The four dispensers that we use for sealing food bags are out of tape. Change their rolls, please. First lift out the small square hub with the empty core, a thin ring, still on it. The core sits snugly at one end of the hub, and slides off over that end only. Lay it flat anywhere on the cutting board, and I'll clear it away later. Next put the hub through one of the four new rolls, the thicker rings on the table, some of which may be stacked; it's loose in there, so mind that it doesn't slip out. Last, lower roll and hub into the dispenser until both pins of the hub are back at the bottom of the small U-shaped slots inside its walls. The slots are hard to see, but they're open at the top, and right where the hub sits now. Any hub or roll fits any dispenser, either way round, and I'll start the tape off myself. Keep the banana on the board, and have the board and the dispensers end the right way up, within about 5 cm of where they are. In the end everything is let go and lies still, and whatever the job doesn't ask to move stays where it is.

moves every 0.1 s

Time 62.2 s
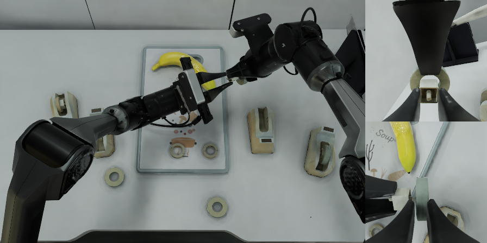C566 R537681361476593527589511544011 L527683358589509544538540417017

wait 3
R499500500
hold
R497500498
R495500497
R493500496
R493500496
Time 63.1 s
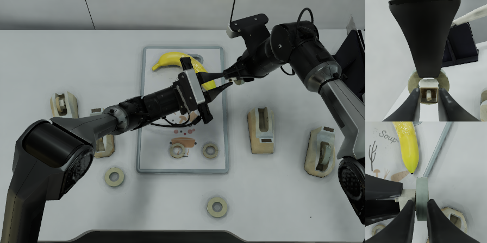C566 R535681360476593527589511544011 L527683358589509544538540417017

R495499497
R498500498
hold
hold
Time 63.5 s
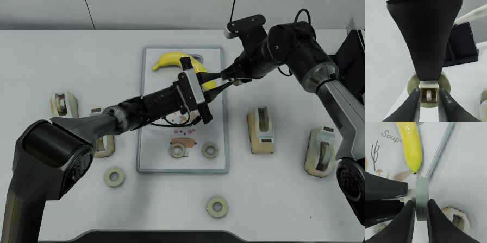C566 R534681360476593527589511544011 L527683358589509545538540417017

hold
R499500499
R497500498
R495501497
R495501497
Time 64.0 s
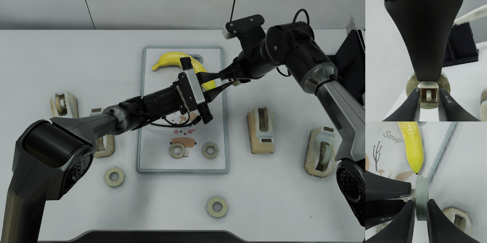C566 R533680360476593527589510544011 L527683358589509545538540417017

R497501498
R499502499
hold
hold
hold
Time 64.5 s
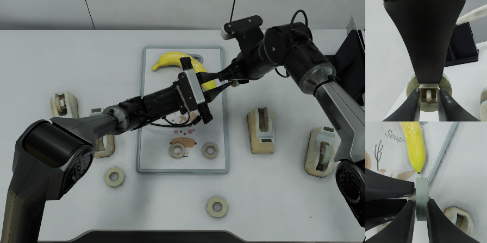C566 R533681359476593527589511544011 L527683358589509545538540417017

hold
hold
hold
L500499500500500500517
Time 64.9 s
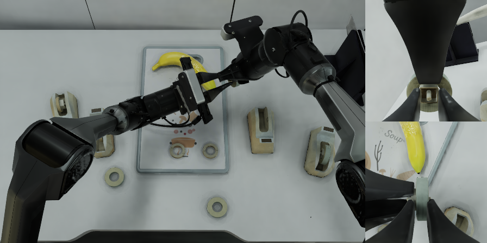C566 R533681359476593527589510544011 L527683358589509545538540417018

L500500500500500500517
L500500500500500500513
hold
hold
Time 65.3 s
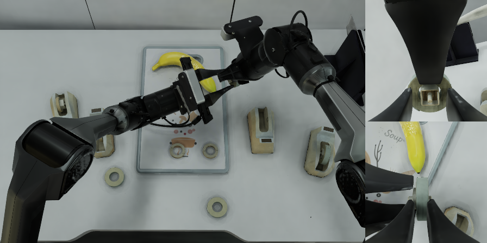C566 R533681359476593527589510544011 L527683358589509544538540416032

hold
R504500502 L494499497
R508500505 L488499494
R517505502498503498490 L481504479498502502534
R526510498496507497490 L476508467496505504534
R538522483491517493490 L481518447492510508520
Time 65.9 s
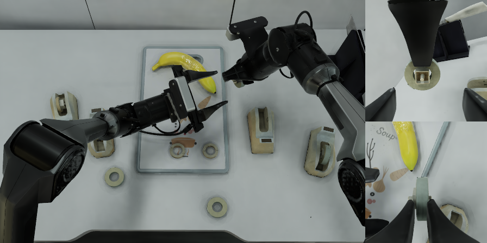C566 R537683359479594526591509540011 L521685351590513542534537414065

R546532468487525490490 L486526433489514511500
R543533463487527491490 L492532424485516513500
R537529465488526493490 L496535419484517514500
R525518477493519496490 L499537417483518515500
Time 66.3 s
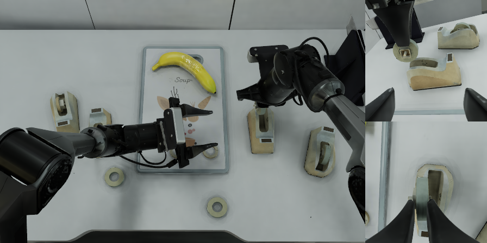C566 R550693346495599515599504513011 L518694328593530522514526405066

R516510486496513497490 L499539417483518516500
R509504494499507498490 L498538421483517516500
R506501498499503499490 L497536424484516515500
R504500500 L496529438487513513500
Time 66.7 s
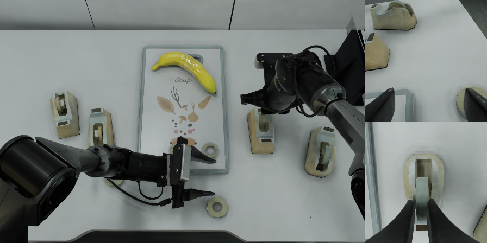C566 R552695343498599513600502505011 L518705304589546498493509401066

R503500500 L495523450490511510500
R503500500 L496516467494507507500
R503500500 L496512478496504505500
R503500500 L496509487498502504500
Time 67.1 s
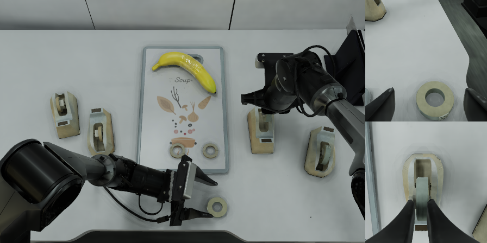C566 R553695344498599513600502505011 L518708294585551488485502401066

L496508492498501504500
L496507494499501503500
L496506494499501503500
L497506495
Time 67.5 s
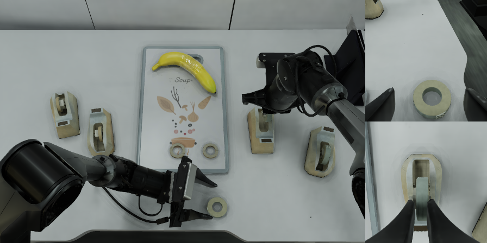C566 R553695344498599513600502504011 L517709294585551487485501401066

L497506495
L497505495
L498503496
L499502498
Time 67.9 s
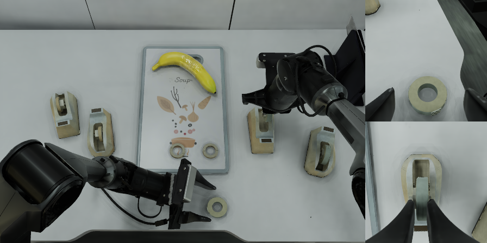C566 R553695344498599513600502504011 L517710292584553487484500401066

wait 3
R499503498501501500490 L503503500
R499505496 L507506500
R499510496 L512511500
R499514497 L516512503
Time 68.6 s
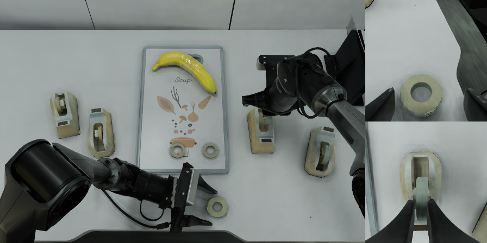C566 R553696343498599513600502504011 L518713291583554485483498401066

R500514499 L516511505
R501514499 L514508505502499498500
R501515499 L510504505502499498500
R502516499 L507500505502499498500
